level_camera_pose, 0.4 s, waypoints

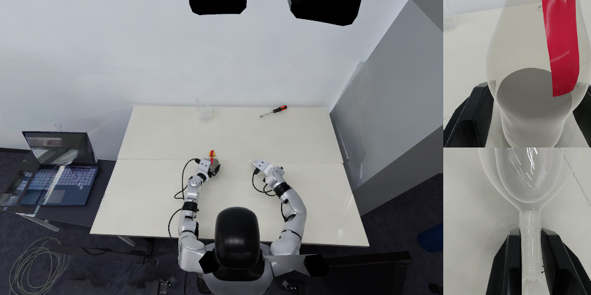R 217 1006 537, 1 89 45, 64 -36 68, 13. L -56 975 586, 48 26 84, 87 -1 -49, 58. Camera 1043, -1 82 57, 100 2 0
R554751384501589545564464568013 L486744396548526584587499451058

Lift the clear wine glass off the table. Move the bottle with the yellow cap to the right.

R554753384501589545564465569000 L487744397549526584587499450017
